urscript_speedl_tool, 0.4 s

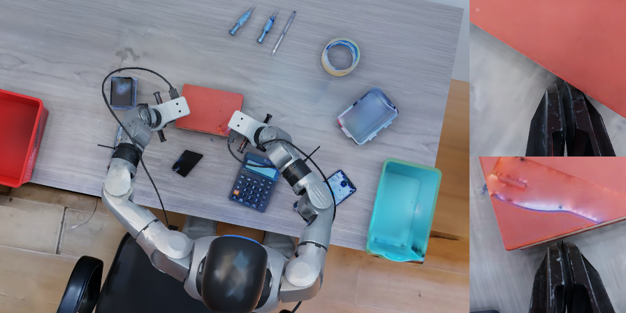R 17 1487 150, -51 83 25, 47 2 88, 0. L -161 1484 186, 40 90 16, 34 2 -94, 0. Camera 1498, 0 100 5, 100 0 0

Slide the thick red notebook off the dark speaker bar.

speedl(in_tool([0.026, 0.001, -0.019, -0.01, -0.02, 0.00]), a=5) # right
rq_move(255) # right
speedl(in_tool([0.025, 0.007, -0.024, 0.01, 0.00, -0.02]), a=5) # left
rq_move(255) # left
